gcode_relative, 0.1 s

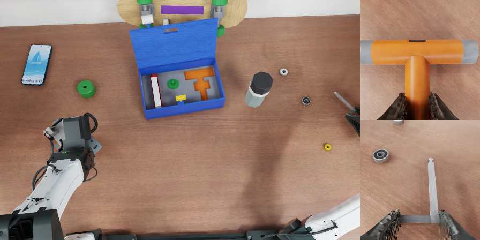R 357 -512 44, 75 46 -48, 53 -85 1, 33. L 284 325 41, 40 37 -84, 68 -73 1, 20. Camera 23 20 891, 37 0 -93, -3 -100 -1

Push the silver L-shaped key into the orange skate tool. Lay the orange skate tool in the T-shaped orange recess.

T1 G91 G1 X-2.9 Y13.6 Z2.1 A0.2 B-0.1 C1.3 S0.0
T2 G91 G1 X-2.8 Y-3.7 Z-0.3 A0.1 B0.2 C-2.7 S0.0
